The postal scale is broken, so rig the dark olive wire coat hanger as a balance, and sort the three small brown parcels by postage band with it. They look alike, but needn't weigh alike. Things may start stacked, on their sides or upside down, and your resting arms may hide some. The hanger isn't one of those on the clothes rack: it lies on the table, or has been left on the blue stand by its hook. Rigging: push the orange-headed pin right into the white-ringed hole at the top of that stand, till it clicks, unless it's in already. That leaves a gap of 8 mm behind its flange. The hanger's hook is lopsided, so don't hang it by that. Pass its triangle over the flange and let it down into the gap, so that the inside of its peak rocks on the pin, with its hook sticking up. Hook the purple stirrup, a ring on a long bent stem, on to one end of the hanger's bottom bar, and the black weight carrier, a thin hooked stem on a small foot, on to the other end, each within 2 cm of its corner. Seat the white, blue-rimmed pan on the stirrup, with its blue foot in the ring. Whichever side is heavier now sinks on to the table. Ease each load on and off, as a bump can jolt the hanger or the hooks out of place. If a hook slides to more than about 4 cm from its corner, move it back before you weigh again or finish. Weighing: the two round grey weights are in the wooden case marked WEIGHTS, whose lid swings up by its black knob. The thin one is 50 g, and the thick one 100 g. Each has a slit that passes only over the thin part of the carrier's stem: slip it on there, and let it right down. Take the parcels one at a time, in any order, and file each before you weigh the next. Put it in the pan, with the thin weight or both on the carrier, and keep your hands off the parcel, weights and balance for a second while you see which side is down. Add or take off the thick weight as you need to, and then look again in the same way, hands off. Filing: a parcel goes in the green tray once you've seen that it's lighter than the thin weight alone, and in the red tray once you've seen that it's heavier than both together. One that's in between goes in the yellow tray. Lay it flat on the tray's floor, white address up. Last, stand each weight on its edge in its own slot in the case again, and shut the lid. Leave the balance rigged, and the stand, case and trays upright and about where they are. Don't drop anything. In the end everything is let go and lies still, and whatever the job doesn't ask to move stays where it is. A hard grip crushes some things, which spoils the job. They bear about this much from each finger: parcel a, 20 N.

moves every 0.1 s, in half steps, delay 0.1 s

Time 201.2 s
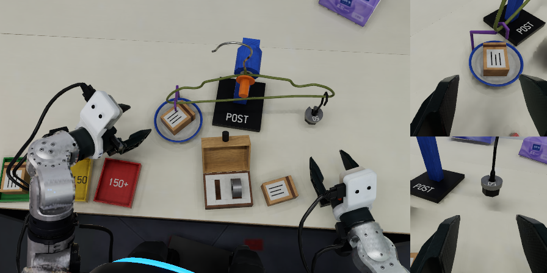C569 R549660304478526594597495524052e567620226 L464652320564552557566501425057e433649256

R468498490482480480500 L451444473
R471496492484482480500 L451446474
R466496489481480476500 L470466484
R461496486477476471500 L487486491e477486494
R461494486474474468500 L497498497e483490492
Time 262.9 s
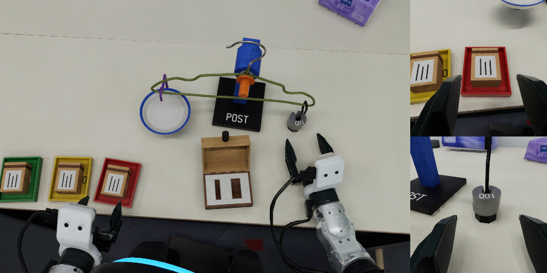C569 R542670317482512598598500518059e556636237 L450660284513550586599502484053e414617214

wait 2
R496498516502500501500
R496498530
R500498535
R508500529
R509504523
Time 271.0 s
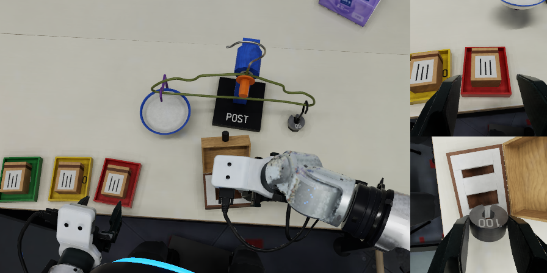C569 R512662290471595513511489599034e557603259 L450660284513550586599502484053e413617214

R502510506492494486490
R502508508494494487490
R497508505494492487490
R496510507494490485490
R495512505492490486490
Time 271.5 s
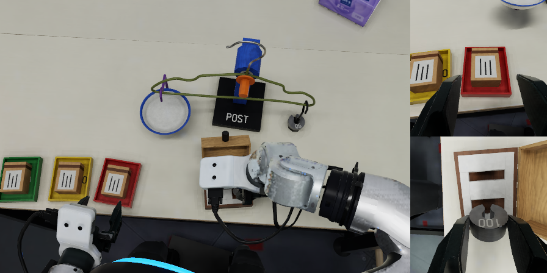C569 R510665290480598504500496600034e551603265 L450660284513550586599502484053e413617214

R498508507494492487490
R502502508498496492490
R507498509
R505496509
R505496509
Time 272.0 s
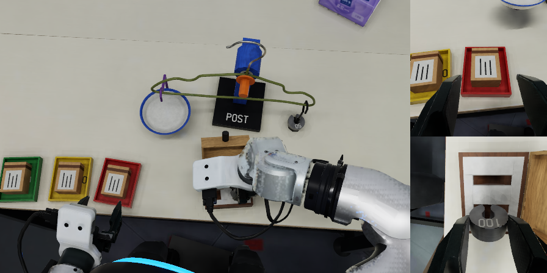C569 R509667290486599498493501600034e547602268 L450660284513550586599502484053e413617214

R505496509
R504498505
R501498504
hold
hold
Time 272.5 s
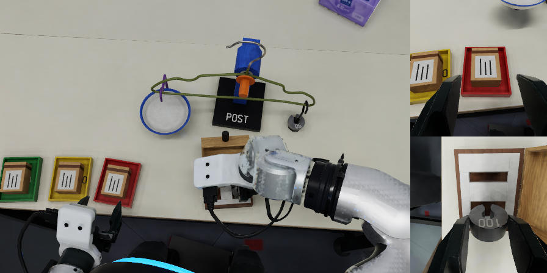C569 R509666290487599499494500600034e547602268 L450660284513550586599502484053e413617214

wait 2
R500508500
R500514500502500501490
R500518500
R501514498
R501506498
R505504496
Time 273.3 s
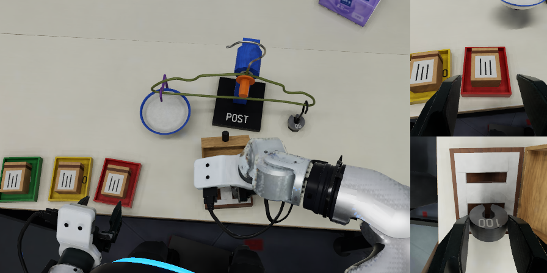C569 R509668291487599500494499600034e547603268 L450660284513550586599502484053e413617214

R512506497
R510506497
R505506496
R499506496499498498490
R496510495498498494490
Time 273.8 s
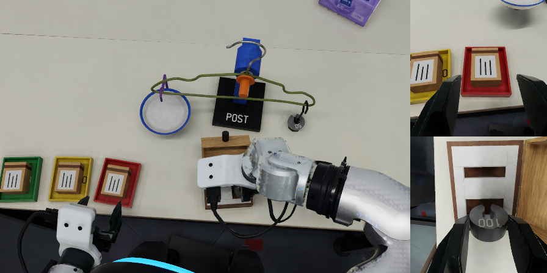C569 R511668291487599501494498600034e547603267 L450660284513550586599502484053e413617214

R496510495498500494490
R496510495
R496510495
R496510495
R496510495
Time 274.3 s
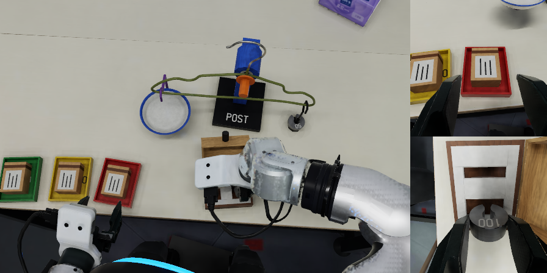C569 R510668291490599501494499600034e546603268 L450660284513550586599502484053e413617214

R498510494
R498510494
R498510494
R496496493497498505490
R494484493498498509490
R496486493496498507490
R494490493497500505490
R494504493
R495512495
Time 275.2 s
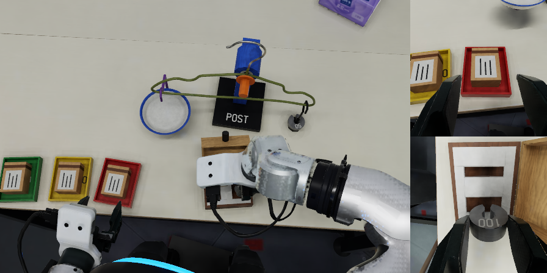C569 R511667292487599501494498600034e547602267 L450660284513550586599502484053e413617214

R496516495
R498512494
R501508496
R505506496
R510506497
